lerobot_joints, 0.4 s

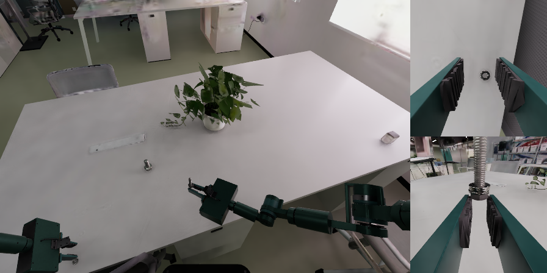R joints -67 84 24 -47 28 -28 2, 426 55 122, 47 87 -15, 88 -48 -1, 16. L joints 114 54 -72 -113 -30 63 25, 212 473 74, 11 -23 -97, -91 -41 0, 35. Torso joints 19. Base. Camera 59 2 853, 66 0 -75, 0 -100 0
{"right_j1.pos": -66.6, "right_j2.pos": 83.5, "right_j3.pos": 24.0, "right_j4.pos": -46.7, "right_j5.pos": 28.3, "right_j6.pos": -27.6, "right_j7.pos": 1.9, "right_grip.pos": 21, "left_j1.pos": 114.3, "left_j2.pos": 54.2, "left_j3.pos": -72.1, "left_j4.pos": -113.1, "left_j5.pos": -30.0, "left_j6.pos": 62.9, "left_j7.pos": 24.6, "left_grip.pos": 43, "t1.pos": 19.3, "forward.pos": 0.0, "left.pos": 0.0, "turn_left.pos": 0.0}

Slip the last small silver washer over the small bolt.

{"right_j1.pos": -66.6, "right_j2.pos": 83.8, "right_j3.pos": 23.8, "right_j4.pos": -46.6, "right_j5.pos": 28.1, "right_j6.pos": -27.7, "right_j7.pos": 1.8, "right_grip.pos": 0, "left_j1.pos": 117.6, "left_j2.pos": 55.6, "left_j3.pos": -73.0, "left_j4.pos": -105.1, "left_j5.pos": -29.6, "left_j6.pos": 55.2, "left_j7.pos": 28.1, "left_grip.pos": 44, "t1.pos": 19.3, "forward.pos": 0.0, "left.pos": 0.0, "turn_left.pos": 0.1}
